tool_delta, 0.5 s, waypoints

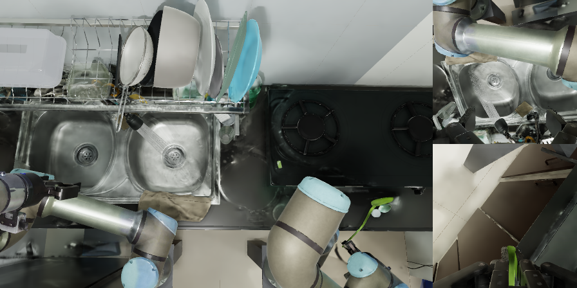R 518 1269 -98, -10 91 40, -58 -38 72, 10. L -381 837 90, 18 96 21, -97 13 22, 87. Camera 1295, 2 97 23, 100 -2 0

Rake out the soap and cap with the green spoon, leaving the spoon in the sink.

R468541410509492504490 L500500500
